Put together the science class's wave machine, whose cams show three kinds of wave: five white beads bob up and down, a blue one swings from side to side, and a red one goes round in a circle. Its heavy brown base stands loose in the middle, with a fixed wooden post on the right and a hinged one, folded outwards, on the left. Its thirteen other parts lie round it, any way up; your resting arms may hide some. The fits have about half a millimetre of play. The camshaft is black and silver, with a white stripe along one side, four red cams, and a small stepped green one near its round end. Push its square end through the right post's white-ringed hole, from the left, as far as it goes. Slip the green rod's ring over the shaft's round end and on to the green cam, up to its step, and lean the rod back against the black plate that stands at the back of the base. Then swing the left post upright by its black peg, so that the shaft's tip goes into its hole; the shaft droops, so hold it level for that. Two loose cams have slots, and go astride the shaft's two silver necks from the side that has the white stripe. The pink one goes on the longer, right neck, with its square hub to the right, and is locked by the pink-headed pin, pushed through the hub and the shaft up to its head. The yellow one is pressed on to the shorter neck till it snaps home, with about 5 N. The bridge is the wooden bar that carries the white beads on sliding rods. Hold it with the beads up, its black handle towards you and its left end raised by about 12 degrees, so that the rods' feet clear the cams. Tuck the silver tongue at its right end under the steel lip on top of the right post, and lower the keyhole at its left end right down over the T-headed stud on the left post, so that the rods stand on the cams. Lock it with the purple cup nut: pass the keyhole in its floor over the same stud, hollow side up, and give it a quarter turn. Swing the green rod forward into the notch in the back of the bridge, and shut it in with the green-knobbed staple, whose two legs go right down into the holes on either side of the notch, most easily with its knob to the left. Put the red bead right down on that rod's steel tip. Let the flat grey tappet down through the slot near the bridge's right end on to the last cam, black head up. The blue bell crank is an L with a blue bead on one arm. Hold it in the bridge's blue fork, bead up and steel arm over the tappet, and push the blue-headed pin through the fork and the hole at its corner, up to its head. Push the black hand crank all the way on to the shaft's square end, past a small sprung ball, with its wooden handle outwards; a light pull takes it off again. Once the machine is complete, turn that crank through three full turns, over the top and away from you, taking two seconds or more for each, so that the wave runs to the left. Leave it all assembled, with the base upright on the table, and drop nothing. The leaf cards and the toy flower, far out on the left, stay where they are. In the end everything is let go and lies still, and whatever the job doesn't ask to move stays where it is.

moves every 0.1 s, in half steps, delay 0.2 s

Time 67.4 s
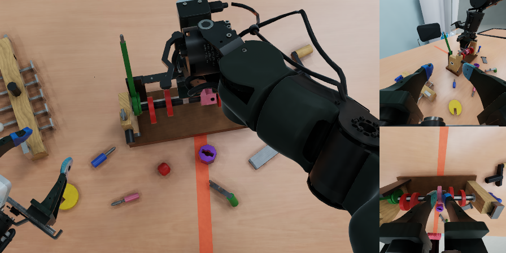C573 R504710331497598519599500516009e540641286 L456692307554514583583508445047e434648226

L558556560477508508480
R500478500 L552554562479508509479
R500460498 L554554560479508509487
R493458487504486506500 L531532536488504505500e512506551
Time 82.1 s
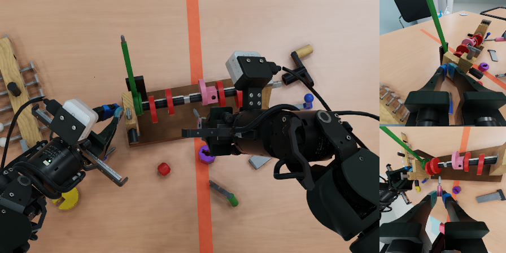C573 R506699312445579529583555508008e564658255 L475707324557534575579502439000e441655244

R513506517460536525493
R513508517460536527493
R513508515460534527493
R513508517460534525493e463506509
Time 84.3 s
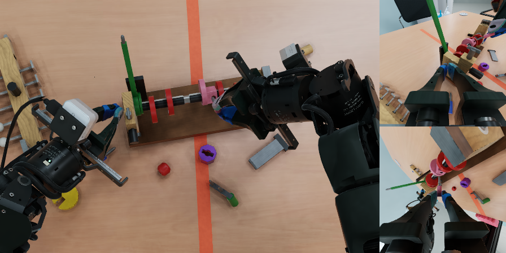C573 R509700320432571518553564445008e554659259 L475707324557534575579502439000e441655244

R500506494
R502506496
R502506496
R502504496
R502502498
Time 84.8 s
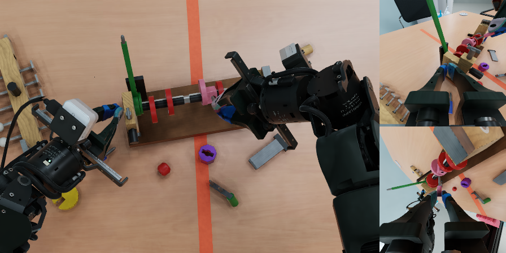C573 R509700320433572519553564445008e554659259 L475707324557534575579502439000e441655244

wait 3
R500504502
R500508504502502498493
R500506504
hold
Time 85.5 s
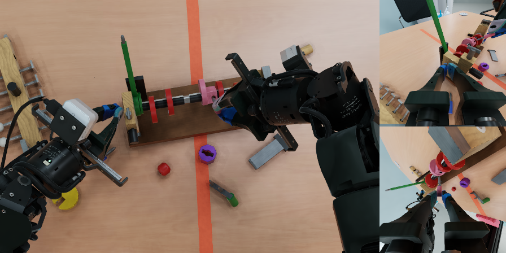C573 R510701320434573520553563444008e554659258 L475707324557534575579502439000e441655244

hold
hold
hold
R500502498498502500493
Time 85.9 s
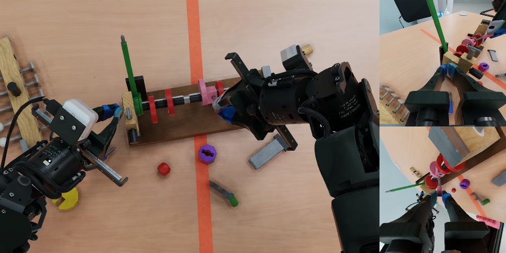C573 R509701320434572520553564444008e553659258 L475707324557534575579502439000e441655244

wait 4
R500502500
R498500500500502502493
hold
hold
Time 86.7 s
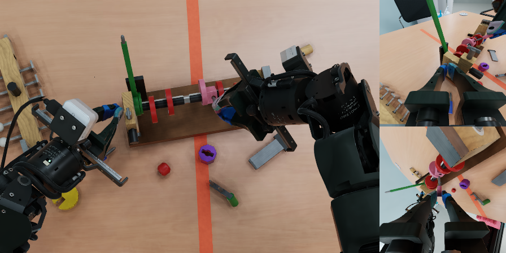C573 R509701320434572520552564443008e553659258 L475707324557534575579502439000e441655244

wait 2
R498498504500500502493
R497498508500498504493
R499502508
R499500512
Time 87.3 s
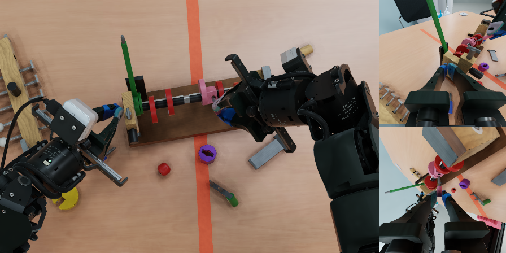C573 R509702320434572520552563442008e553659258 L475707324557534575579502439000e441655244

R499500510
R497500508
R497500510
R497502512
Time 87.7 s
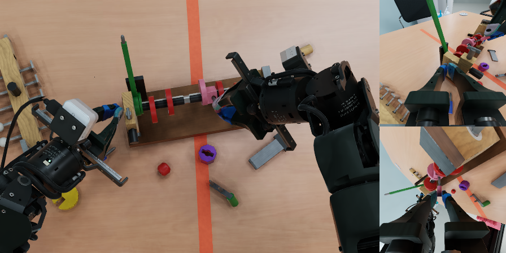C573 R509703321433572519552563443008e553659260 L475707324557534575579502439000e441655244

R499504514
R499506514
R499504512
R499502510
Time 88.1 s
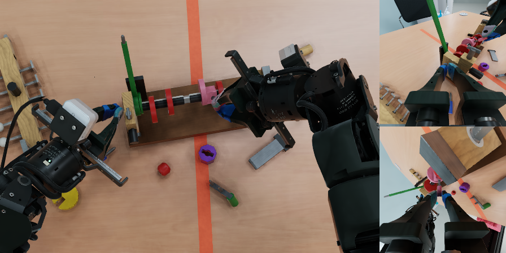C573 R509704322433572519552563443008e552658261 L475707324557534575579502439000e441655244

R499502510
R499502512
R499502512
R501502510
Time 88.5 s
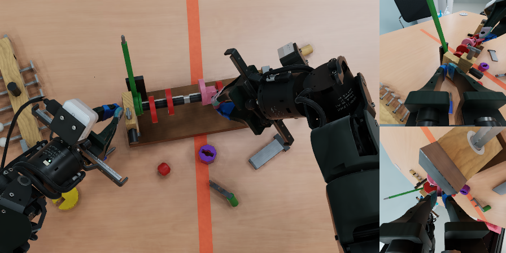C573 R509705323433572519552563443008e551658263 L475707324557534575579502439000e441655244

R503502510
R503502512
R503500510
R501498508
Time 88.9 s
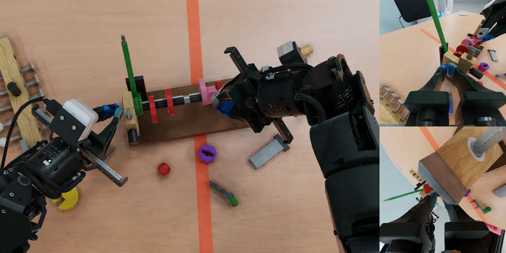C573 R509706324432571518551564442008e551658264 L475707324557534575579502439000e441655244

R500500500500500500493
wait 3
R504500502514500501493
R508502501526500504493
R506504498530502504493
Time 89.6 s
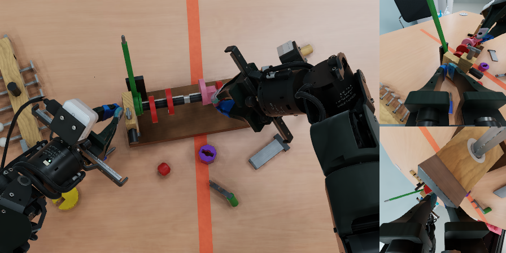C573 R509706324432571519551565444008e551658263 L475707324557534575579502439000e441655244

R504504498530502504493
R504506498530502504493
R502506498530502506493
R504508498530502504493
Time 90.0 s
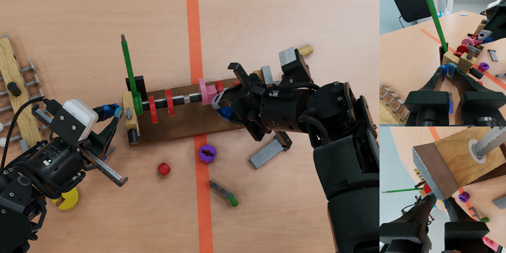C573 R509707323429562533549577459008e552660257 L475707324557534575579502439000e441655244

R506508498530502504493
R504506498516502503493
R504502500
hold
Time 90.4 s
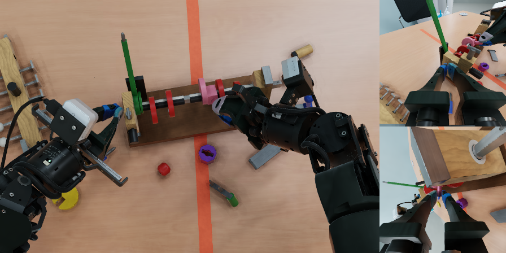C573 R510709322427553544546585474008e552661253 L475707324557534575579502439000e441655243

hold
R502500502502500500514 L481496489498500500514
R502500502502500500506 L461492479498498502507
L456500467479490511513
L452510464461480519509
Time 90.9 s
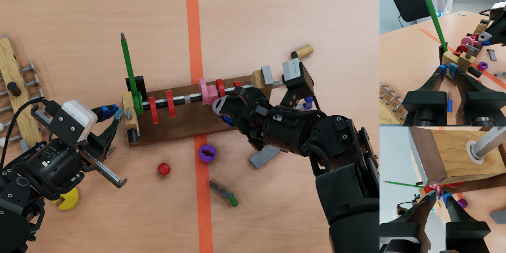C573 R510709322428553544546585474016e552661252 L474707321558535573578501437008e439653241

R513486493 L463508463456480523519
R525474488498502500500 L467506463454480523514
R530468480506496494500 L472508466452478523517
R524470474515486489500 L476510468452478523511
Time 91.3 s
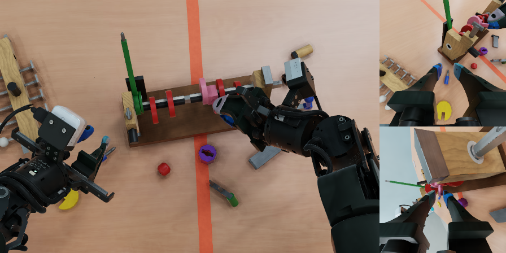C573 R512706322428553545546585474013e554661251 L466711312542566562585494448028e434650235

R518474471527476482505 L474510466452478523511
R516478471538468475505 L468508466452478525507
R514480469540464473507 L468506470454478525511
R512480467538464473505 L468508468452478523508
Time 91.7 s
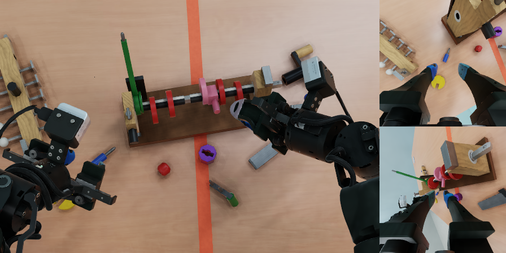C573 R517701317428553544557582496018e560660245 L460715302520591537593494464043e434649236

R514480469538466473506 L472510466452476523508
R512478469540466475500 L468512466450476524505
R512480469540466475506 L481508481471484514500
R512480467538466473505 L490500501494492506500
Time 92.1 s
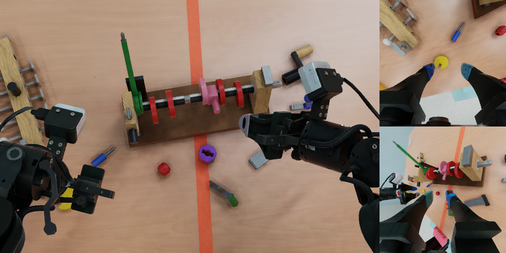C573 R521698312428555543569565532025e567658240 L455717293501600503597500478055e435651241

R510480467538464473507 L492498503
R510478469538464475505 L492498503e487490507
R510480467538466475506 L492498503e487488507
R512480467538466475500 L490498503
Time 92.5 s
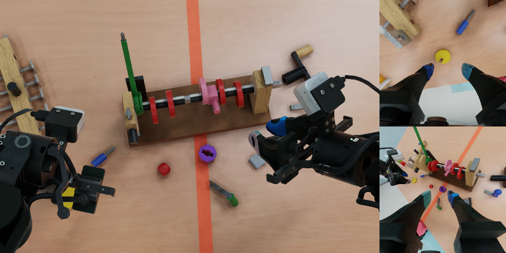C573 R525694307429557541567537564033e574653236 L455718292499600500598501479055e436651244

R512480467538464475506e559452492 L494498506
R514478469538464475505e566444499
R515482465536464473507
R509482465536466475505
